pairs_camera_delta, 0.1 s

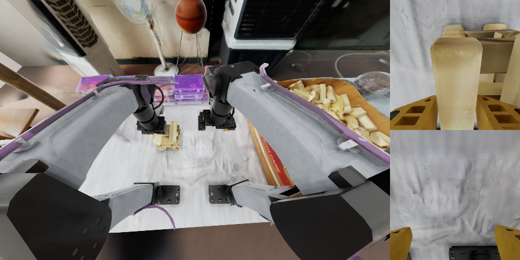R 79 -7 450, -1 43 91, 100 0 1, 79. L -161 9 475, -1 42 91, 100 1 1, 32. Camera 554, 0 -42 -91

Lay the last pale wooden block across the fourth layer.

R: position x=+0 y=+0 z=+0 grip=+1 | L: position x=+0 y=+4 z=+10 rotation rx=-0.1 ry=-0.3 rz=-0.6 grip=-24
